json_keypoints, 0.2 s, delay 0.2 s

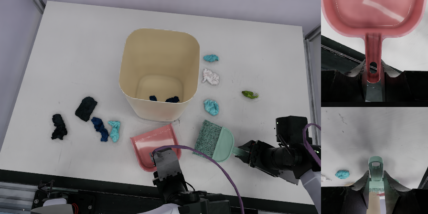R 220 -253 71, 3 11 -99, -95 31 1, 24. L 110 -26 73, 44 23 -87, 45 -89 -1, 26. Camera 153 16 746, 28 2 -96, 11 -99 2
{"right": {"points": [217.1, -265.4, 190.0, 241.0, -259.5, 70.6, 199.4, -245.7, 70.9]}, "left": {"points": [56.6, -53.4, 177.4, 120.2, -46.5, 73.3, 99.4, -5.3, 73.5]}}

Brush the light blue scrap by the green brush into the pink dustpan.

{"right": {"points": [221.7, -265.3, 193.5, 235.3, -256.5, 74.2, 216.2, -250.5, 74.2]}, "left": {"points": [56.2, -52.7, 180.5, 113.6, -34.6, 76.3, 104.7, -16.7, 76.3]}}
